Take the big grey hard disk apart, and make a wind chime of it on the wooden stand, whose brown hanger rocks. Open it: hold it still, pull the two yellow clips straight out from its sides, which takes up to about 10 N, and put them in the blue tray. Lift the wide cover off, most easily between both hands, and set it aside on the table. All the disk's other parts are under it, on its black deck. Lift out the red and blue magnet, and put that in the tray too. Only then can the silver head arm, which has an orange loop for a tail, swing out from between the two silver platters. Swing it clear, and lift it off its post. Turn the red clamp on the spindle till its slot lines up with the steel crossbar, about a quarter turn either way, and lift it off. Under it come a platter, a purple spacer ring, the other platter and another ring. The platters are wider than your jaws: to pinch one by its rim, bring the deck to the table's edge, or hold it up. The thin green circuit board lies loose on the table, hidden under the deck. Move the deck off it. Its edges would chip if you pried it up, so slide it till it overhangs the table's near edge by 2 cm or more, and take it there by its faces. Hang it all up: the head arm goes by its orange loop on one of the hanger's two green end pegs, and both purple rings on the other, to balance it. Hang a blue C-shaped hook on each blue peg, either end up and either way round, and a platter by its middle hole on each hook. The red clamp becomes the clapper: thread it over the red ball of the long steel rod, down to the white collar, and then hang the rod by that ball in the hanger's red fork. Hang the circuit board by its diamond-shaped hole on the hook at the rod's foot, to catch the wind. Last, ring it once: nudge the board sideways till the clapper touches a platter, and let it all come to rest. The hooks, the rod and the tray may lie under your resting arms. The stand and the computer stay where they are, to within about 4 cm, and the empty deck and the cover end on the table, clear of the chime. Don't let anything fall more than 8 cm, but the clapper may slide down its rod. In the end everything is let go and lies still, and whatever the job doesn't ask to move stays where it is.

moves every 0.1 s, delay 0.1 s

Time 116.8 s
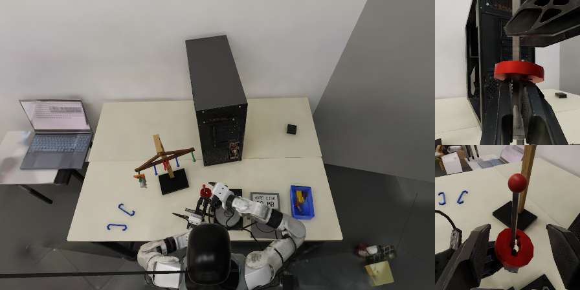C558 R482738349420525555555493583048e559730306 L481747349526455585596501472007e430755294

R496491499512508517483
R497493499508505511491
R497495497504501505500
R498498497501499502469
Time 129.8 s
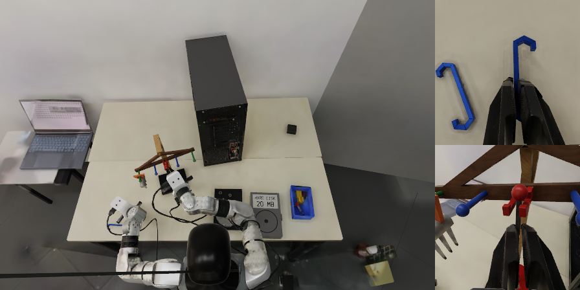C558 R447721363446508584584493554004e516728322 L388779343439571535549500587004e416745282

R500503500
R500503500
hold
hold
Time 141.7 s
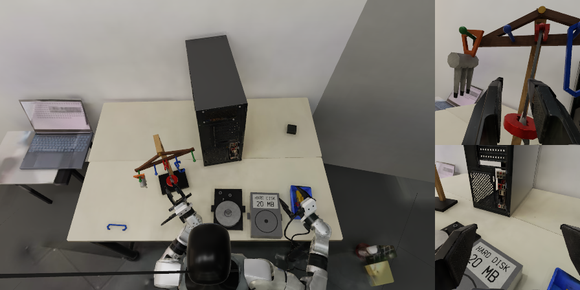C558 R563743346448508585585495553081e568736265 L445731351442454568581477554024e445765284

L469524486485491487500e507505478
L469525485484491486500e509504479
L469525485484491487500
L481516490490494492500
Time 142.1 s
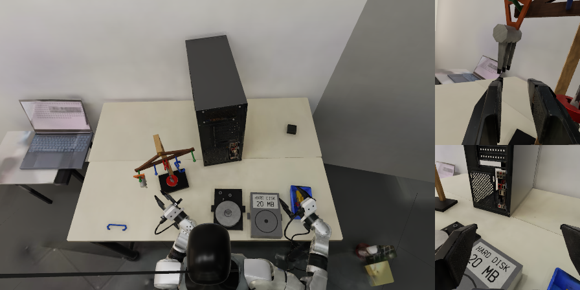C558 R563743346448508585585495553081e568736265 L434739346428478566570476567024e447766277

L481518490490494492500
L478523488487493490500
L483519490490495492500
L482520490489495491500
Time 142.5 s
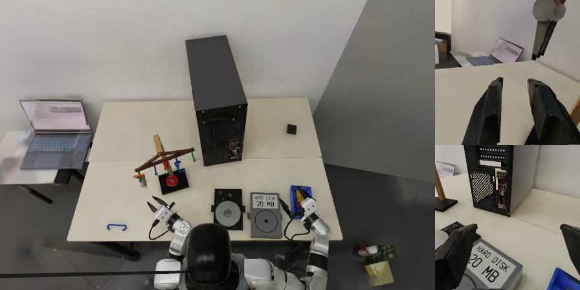C558 R563743346448508585585495553081e568736265 L425746341421497561560477577024e448767274

L478524488487493489500
L483519490490495492500e509501495
L482521489490494491500e510501497
L479524487488493489500
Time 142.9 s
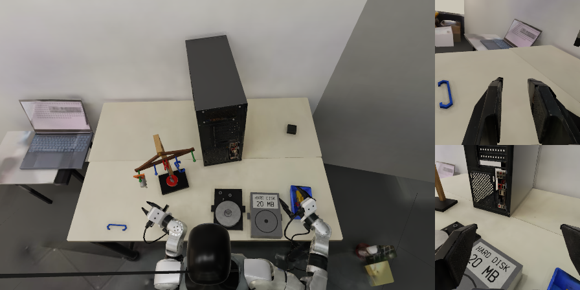C558 R563743346448508585585495553081e568736265 L418752338417512554551480583024e449767273

L474528485486491486500
L474529486486491485500
L475529486486490485500
L475531486486490485500
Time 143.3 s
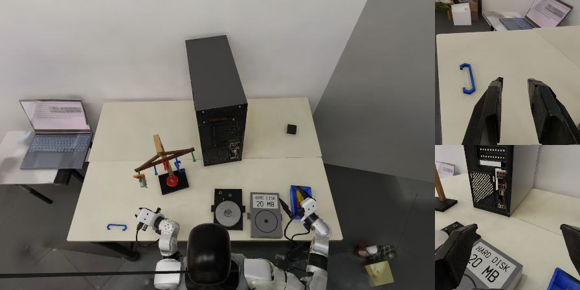C558 R563743346448508585585495553081e568736265 L409761333415534540537485592024e451767276

L477532486486490484500
L478531487486490484500e504497523
L486521492490494489500e506497519
L488520491491494490500
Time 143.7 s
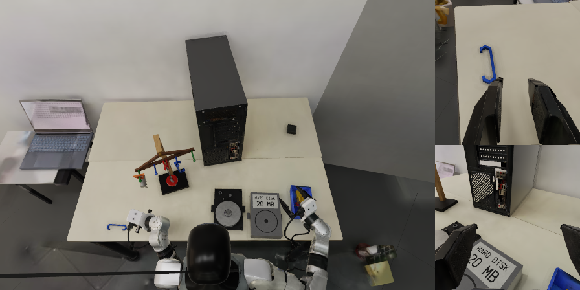C558 R563743346448508585585495553081e568736265 L401769330419554524523491597024e451766283

L488519491492494491500
L489518494493494491500
L493512496494497494500
L495510498495498495500e503496514
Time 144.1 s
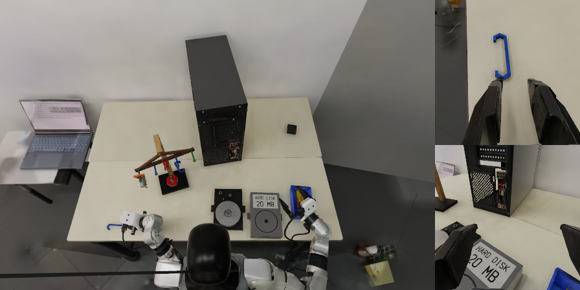C558 R563743346448508585585495553081e568736265 L397775327423563513514496599024e452765288

L496509499496498495500e504495515
L494509497495497496500
L494508497495498496500
L495506499496498497500
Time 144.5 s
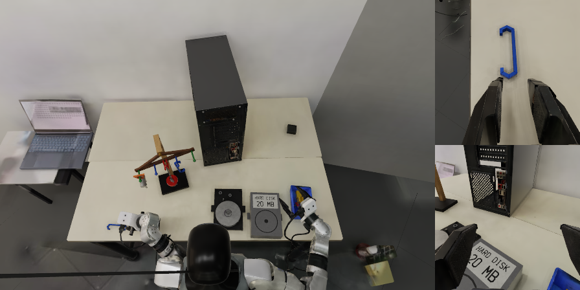C558 R563743346448508585585495553081e568736265 L396777326427568508510498600024e452764292

L495506500496498497500
L496506500496499497500
L497503501497500498500e501496508
Le502497506
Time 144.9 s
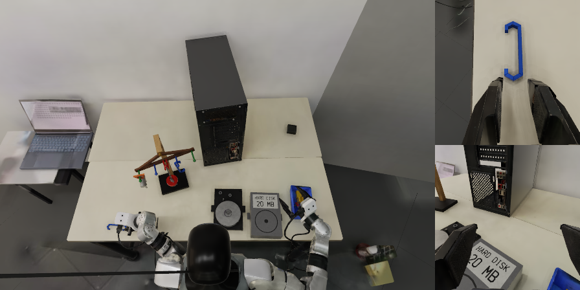C558 R563743346448508585585495553081e568736265 L394780325431572503505500600024e451763294

hold
L500498502498502502500
L501498503499502502500
L501498503499502502500
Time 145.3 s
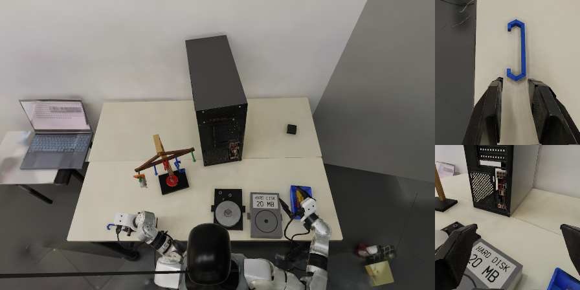C558 R563743346448508585585495553081e568736265 L393780325431572502505502600024e452762295

L501498503
hold
hold
hold
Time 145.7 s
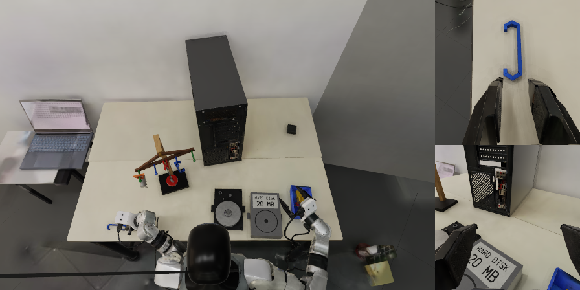C558 R563743346448508585585495553081e568736265 L394780326430572503507502600024e452762295

hold
L490504504501500501500
L481508508502500501500
L481512507
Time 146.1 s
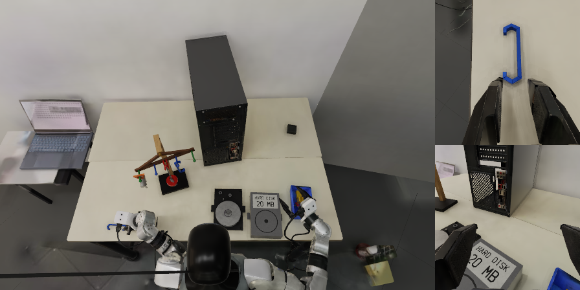C558 R563743346448508585585495553081e568736265 L392780326429571504506501600024e450762295

L485514505
L488514502
L488513501
L488513501
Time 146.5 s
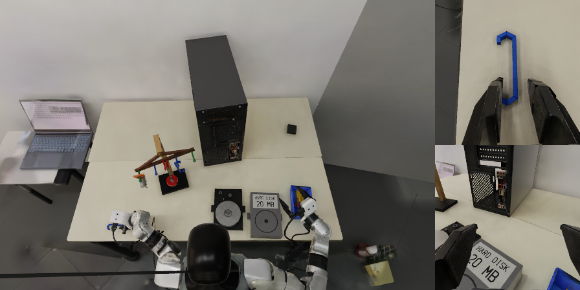C558 R563743346448508585585495553081e568736265 L386785328430571504507500600024e446762295

L487512501
L492509500
L496505499
L499501499500499500476
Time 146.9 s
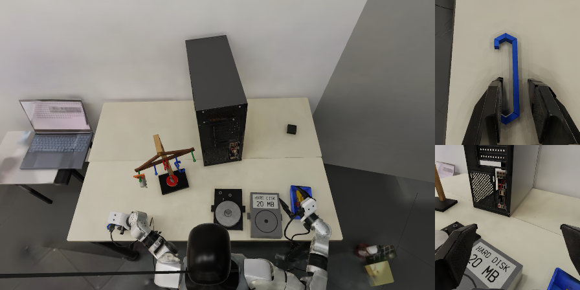C558 R563743346448508585585495553081e568736265 L383788329430571504507500600024e444761294

L499501499500499500476
L500501499500499500489
hold
hold
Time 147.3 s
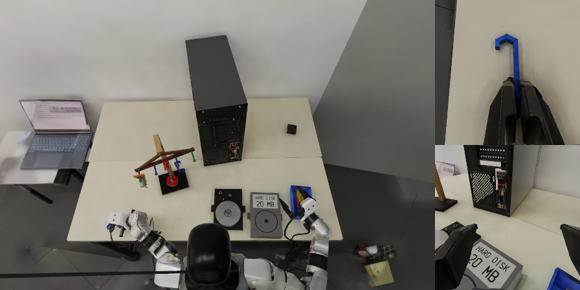C558 R563743346448508585585495553081e568736265 L383788328429571504506500600004e444761294

hold
L500492500
L500483500
L500475501
L499471502
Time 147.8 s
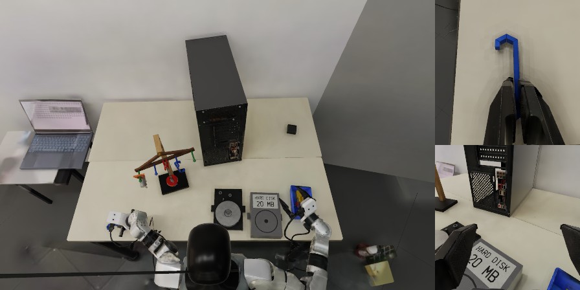C558 R563743346448508585585495553081e568736265 L383784328430571503506502600004e443761295

L499481502
L499490501
L500496502
L499496502
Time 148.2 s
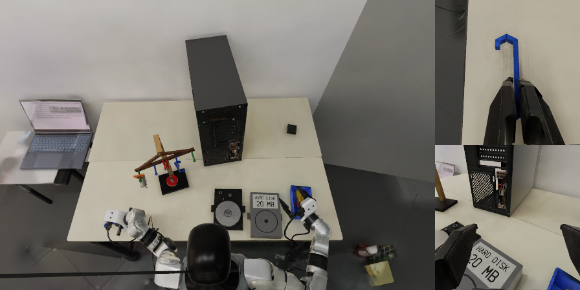C558 R563743346448508585585495553081e568736265 L383780328430571503506502600004e443759297

L499496502
L500496503
L500497502
L500498502
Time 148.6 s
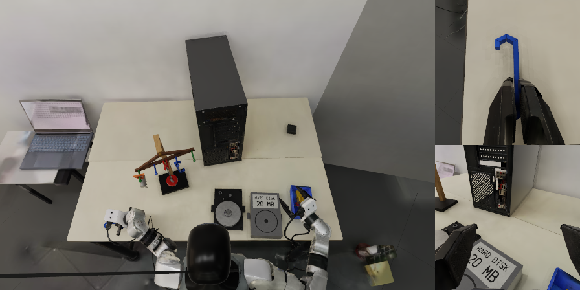C558 R563743346448508585585495553081e568736265 L383780328429571503506501600004e443760297

L500499501
hold
L501494500502505507497
L503490500503510513497
L505486500505513517497
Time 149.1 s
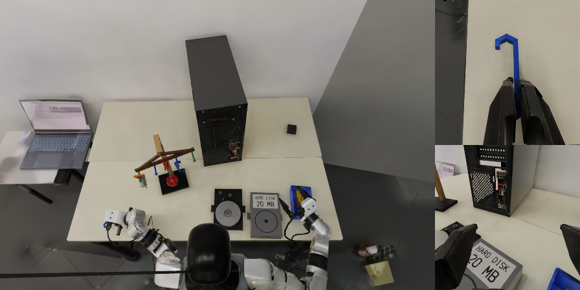C558 R563743346448508585585495553081e568736265 L383779328427568506509500600004e443761295

L506484502506514517497
L507483502506514518497
L508482501506514518497
L509482501507514517497
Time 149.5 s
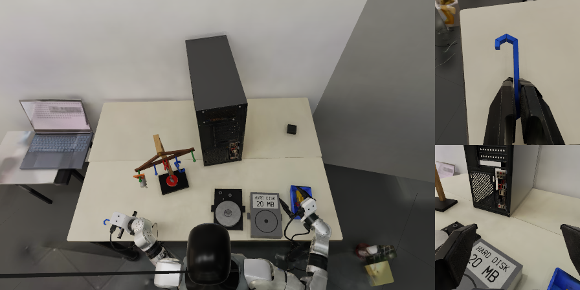C558 R563743346448508585585495553081e568736265 L385774328417549527529497596004e445765281

L510481500508514517497
L511480500508514517497
L512479500508514517497
L514478501509514516497
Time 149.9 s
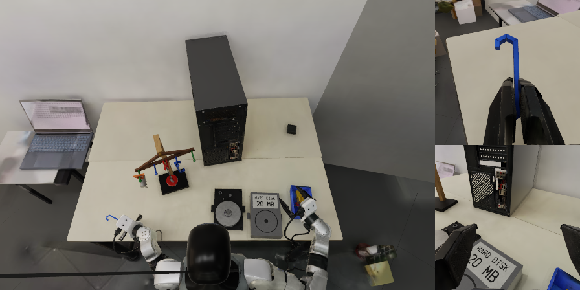C558 R563743346448508585585495553081e568736265 L390768329417530547548496588004e447766269

L515479500509513516497
L516477500510513516497
L517476500510513516496
L519475500510513516497
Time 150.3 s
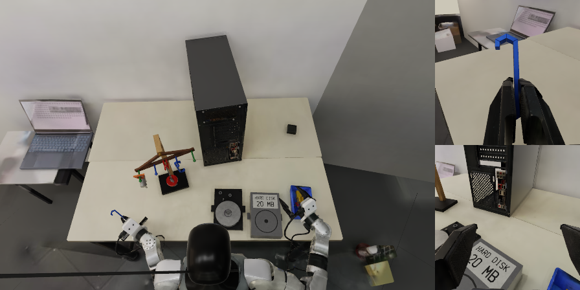C558 R563743346448508585585495553081e568736265 L396761331424509564564495577004e449765260

L521475501511513516497
L523475501511513516497
L524476502511513515496
L527475503511512515496
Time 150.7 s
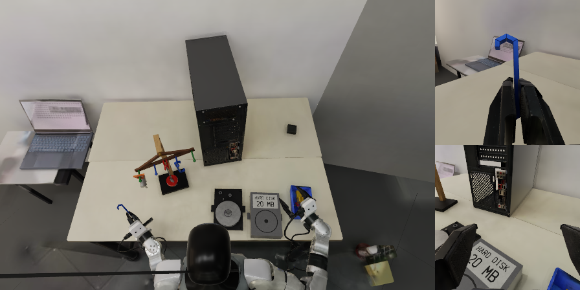C558 R563743346448508585585495553081e568736265 L405752333437486577578496563004e450764256

L528475504511512514497
L531474505512512514496
L533473506512511514497
L536471508513511514496
